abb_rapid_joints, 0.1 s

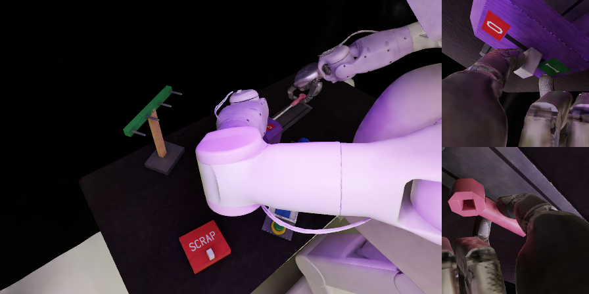R joints 96 -52 -31 87 -98 8 -12, 502 -237 57, 1 -4 -100, -100 -5 -1, 13, tips -52 -84 193, -47 -102 192, -28 -77 100, -9 -79 93, 10 -87 83. L joints 77 -33 -6 82 -84 3 -12, 498 3 104, -7 -42 -91, 99 -16 0, 27, tips -49 78 196, -48 114 196, -23 75 103, -3 77 97, 16 85 87. Camera 59 525 703, 52 -42 -75, -63 -78 -1
T_ROB_R: MoveAbsJ [95.6,-52.3,-31.2,86.5,-97.9,8.4,-12.4], vmax, fine, tool0;
T_ROB_R: g_MoveTo 13.1;
T_ROB_R: Set_thumb [-52.5,-84.5,192.7];
T_ROB_R: Set_index [-47.0,-101.7,192.5];
T_ROB_R: Set_middle [-27.7,-76.6,99.7];
T_ROB_R: Set_ring [-8.9,-79.3,93.3];
T_ROB_R: Set_little [9.6,-86.7,82.9];
T_ROB_L: MoveAbsJ [77.4,-32.5,-6.4,81.6,-84.0,3.3,-12.2], vmax, fine, tool0;
T_ROB_L: g_MoveTo 26.7;
T_ROB_L: Set_thumb [-48.8,78.4,195.9];
T_ROB_L: Set_index [-48.1,113.6,196.5];
T_ROB_L: Set_middle [-22.6,75.3,102.8];
T_ROB_L: Set_ring [-2.9,77.3,97.1];
T_ROB_L: Set_little [15.7,84.6,87.3];

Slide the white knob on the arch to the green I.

T_ROB_R: g_MoveTo 0.0;
T_ROB_R: Set_thumb [-52.5,-84.4,192.8];
T_ROB_R: Set_little [9.5,-86.9,82.8];
T_ROB_L: MoveAbsJ [77.5,-32.3,-6.3,81.0,-84.0,3.4,-11.8], vmax, fine, tool0;
T_ROB_L: g_MoveTo 25.7;
T_ROB_L: Set_thumb [-49.3,77.7,196.2];
T_ROB_L: Set_index [-47.8,112.9,196.2];
T_ROB_L: Set_little [15.6,84.8,87.2];
